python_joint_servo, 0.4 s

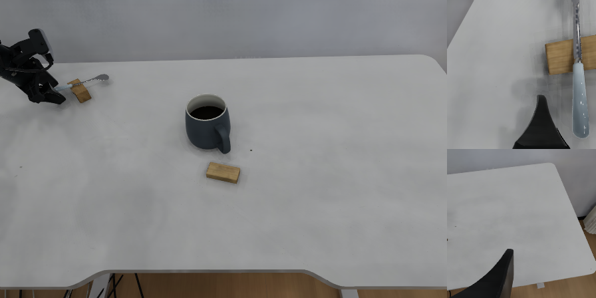R joints -2 2 -27 -6 69 9, 97 -330 368, 76 -10 -65, -16 -99 -3, 100. L joints 21 164 -128 -30 46 98, 562 409 33, 36 -27 -89, -84 -52 -19, 52. Camera 6 -1 469, 63 1 -77, -2 -100 -3
right.servo_j([-0.041, 0.038, -0.468, -0.102, 1.208, 0.163])
right.gripper.move(0.100)
left.servo_j([0.359, 2.867, -2.235, -0.522, 0.799, 1.714])
left.gripper.move(0.052)

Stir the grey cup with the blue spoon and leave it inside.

left.servo_j([0.350, 2.865, -2.234, -0.510, 0.797, 1.702])
left.gripper.move(0.051)
